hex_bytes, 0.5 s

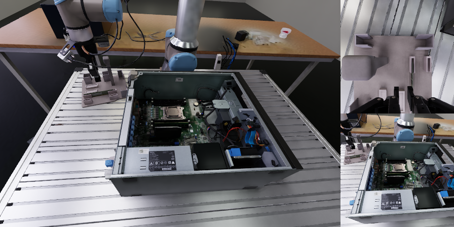R -309 414 563, 0 100 0, 34 0 -94, 19. Camera 506, 5 75 66, 100 -7 0

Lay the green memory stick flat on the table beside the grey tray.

7D788786D800800800C6D
